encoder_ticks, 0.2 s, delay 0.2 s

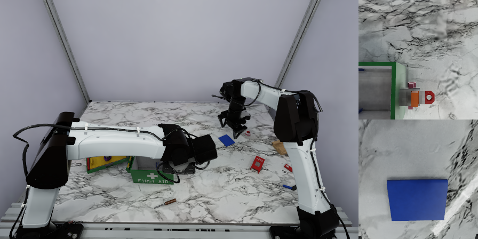R joints 21 135 120 -75 0 82, 427 -244 66, 0 0 -100, -88 -47 0, 86. L joints -74 121 103 -62 -28 -70, 200 -5 111, 50 -1 -86, -2 -100 0, 16. Camera -175 -1 643, 76 0 -65, 1 -100 1
2284,3579,3408,1190,2047,2987,86,1209,3425,3218,1339,1729,1254,16

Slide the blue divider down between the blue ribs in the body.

2289,3588,3382,1233,2046,2983,86,1209,3425,3218,1339,1729,1254,16
